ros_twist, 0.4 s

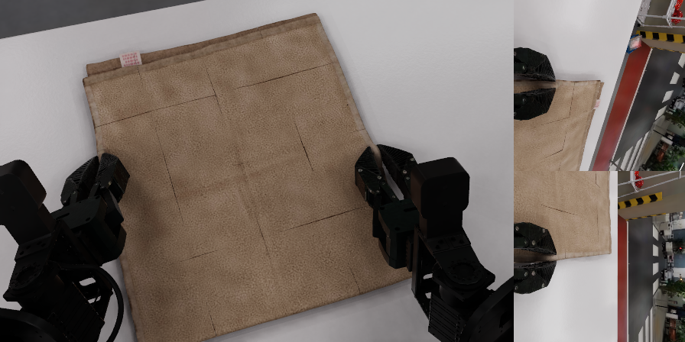R 508 -186 20, 89 0 -45, 0 -100 0, 10. L 568 145 25, 84 -18 -52, 1 -94 34, 9. Camera 153 44 837, 41 -9 -91, -22 -98 0

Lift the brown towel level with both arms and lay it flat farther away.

right_twist: {linear: {x: 0.001, y: -0.001, z: 0.002}, angular: {x: 0.00, y: 0.00, z: 0.00}}
right_gripper: {position: 0.000}
left_twist: {linear: {x: 0.000, y: 0.000, z: 0.000}, angular: {x: 0.00, y: 0.00, z: 0.00}}
left_gripper: {position: 0.000}
